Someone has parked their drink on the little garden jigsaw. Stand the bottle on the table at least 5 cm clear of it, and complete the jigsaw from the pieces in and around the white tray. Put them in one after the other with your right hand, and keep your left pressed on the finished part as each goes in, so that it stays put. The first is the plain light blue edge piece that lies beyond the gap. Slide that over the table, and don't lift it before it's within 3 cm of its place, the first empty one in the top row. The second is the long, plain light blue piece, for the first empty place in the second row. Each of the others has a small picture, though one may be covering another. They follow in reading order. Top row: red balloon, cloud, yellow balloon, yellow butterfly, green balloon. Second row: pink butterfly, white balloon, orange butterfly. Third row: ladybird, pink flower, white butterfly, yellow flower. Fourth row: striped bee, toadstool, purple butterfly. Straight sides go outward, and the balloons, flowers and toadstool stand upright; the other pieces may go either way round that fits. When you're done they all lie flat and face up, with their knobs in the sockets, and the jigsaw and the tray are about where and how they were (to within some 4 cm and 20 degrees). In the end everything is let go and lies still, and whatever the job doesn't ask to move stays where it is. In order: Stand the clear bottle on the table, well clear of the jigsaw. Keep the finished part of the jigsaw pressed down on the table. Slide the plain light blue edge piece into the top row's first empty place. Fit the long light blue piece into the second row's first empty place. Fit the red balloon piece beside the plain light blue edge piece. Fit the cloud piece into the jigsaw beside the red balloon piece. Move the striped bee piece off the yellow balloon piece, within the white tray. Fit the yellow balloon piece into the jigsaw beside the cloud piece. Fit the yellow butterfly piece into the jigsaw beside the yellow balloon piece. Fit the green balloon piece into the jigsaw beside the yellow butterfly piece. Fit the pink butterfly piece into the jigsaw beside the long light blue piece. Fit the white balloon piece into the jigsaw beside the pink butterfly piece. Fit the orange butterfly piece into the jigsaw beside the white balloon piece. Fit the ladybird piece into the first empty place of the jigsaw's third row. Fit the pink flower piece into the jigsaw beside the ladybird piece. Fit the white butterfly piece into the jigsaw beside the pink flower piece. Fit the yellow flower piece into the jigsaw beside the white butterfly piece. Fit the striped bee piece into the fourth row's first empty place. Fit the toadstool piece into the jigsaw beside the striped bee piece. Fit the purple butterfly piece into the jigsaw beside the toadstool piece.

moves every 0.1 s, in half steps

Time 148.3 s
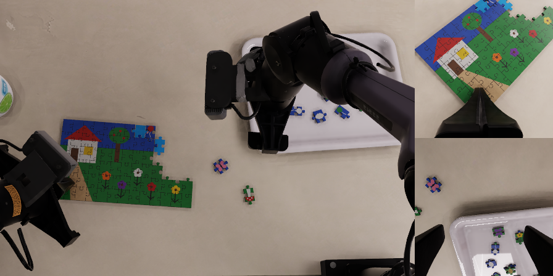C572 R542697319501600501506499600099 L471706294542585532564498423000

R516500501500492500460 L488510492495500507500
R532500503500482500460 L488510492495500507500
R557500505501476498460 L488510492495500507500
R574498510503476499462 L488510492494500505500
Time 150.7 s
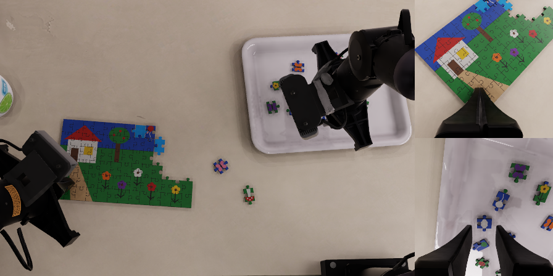C572 R569703322501600501469499595029 L471706294542585532564498423000

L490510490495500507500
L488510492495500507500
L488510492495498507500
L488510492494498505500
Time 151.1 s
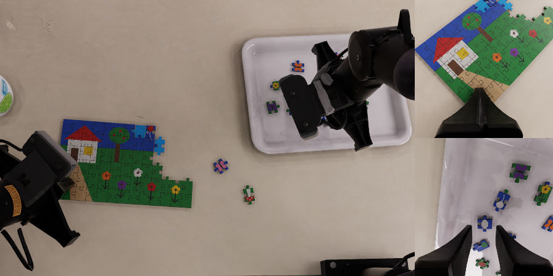C572 R569703322501600501468499595029 L471706294541585532564498423000

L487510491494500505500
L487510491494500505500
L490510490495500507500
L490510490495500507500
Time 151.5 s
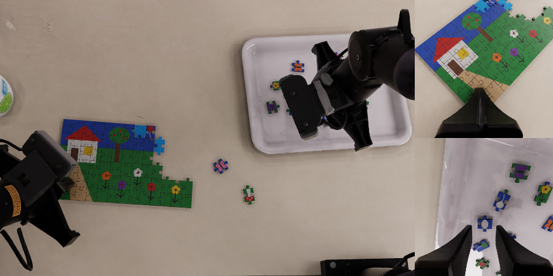C572 R569703322501600501468499595029 L471706294542585532564498423000

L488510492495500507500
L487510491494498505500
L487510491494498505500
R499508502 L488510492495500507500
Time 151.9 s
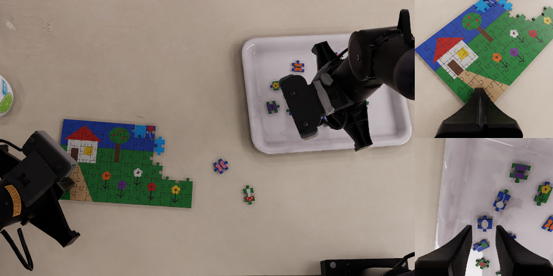C572 R569704322501600501468500595029 L471706294542585532564498423000

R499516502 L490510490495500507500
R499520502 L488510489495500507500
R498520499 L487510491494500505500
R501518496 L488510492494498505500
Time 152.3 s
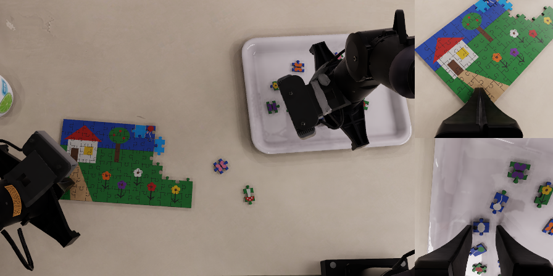C572 R569706323501600502468498595029 L471706294542585532564498423000

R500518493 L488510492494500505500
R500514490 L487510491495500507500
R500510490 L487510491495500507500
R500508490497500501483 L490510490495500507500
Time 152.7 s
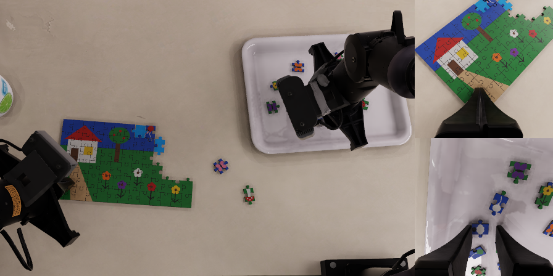C572 R569707323501600502468499595025 L471706294542585532564498423000

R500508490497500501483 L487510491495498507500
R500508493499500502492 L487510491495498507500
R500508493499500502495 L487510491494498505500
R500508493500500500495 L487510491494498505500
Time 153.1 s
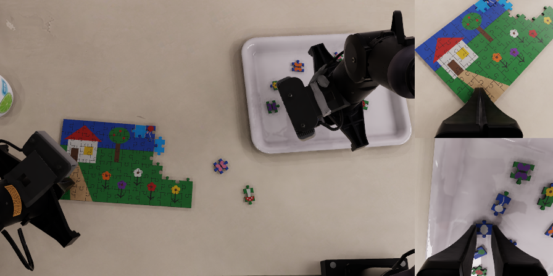C572 R569707323501600502467499594018 L471706294541585532564498423000

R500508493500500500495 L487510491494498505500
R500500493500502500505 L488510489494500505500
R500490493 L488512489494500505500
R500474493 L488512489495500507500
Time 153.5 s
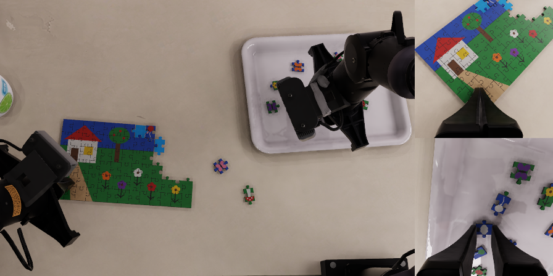C572 R569707323501600502467499594018 L471706294542585532564498423000

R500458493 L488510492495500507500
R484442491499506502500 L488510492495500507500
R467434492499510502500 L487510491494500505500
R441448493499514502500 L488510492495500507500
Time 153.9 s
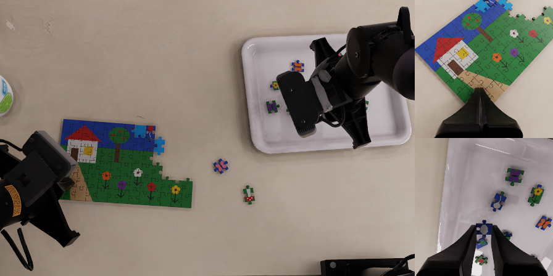C572 R566700322501600501469499595018 L471706294542585532564498423000

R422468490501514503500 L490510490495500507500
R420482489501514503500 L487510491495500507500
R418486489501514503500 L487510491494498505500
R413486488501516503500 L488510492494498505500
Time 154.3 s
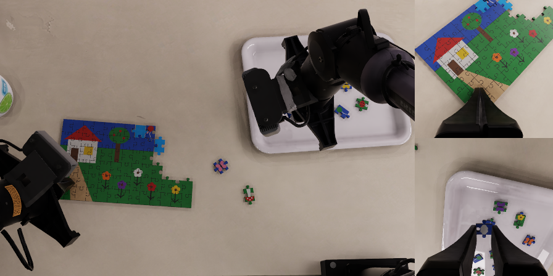C572 R554698321502600503474498596018 L471706294542585532564498423000

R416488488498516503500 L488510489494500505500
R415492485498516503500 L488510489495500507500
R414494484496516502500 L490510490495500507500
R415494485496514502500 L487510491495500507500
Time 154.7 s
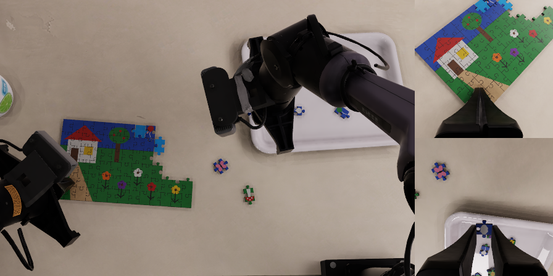C572 R540697319501600503480497598018 L471706294541585532564498423000

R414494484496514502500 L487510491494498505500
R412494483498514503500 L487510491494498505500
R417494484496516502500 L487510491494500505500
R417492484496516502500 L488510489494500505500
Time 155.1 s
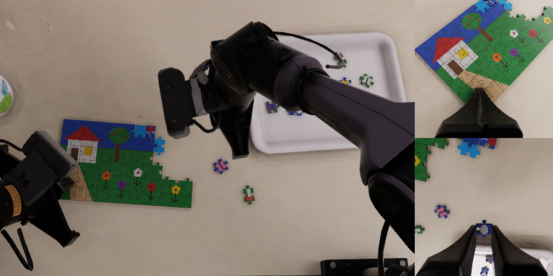C572 R526697317501600503485497599018 L471706294542585532564498423000

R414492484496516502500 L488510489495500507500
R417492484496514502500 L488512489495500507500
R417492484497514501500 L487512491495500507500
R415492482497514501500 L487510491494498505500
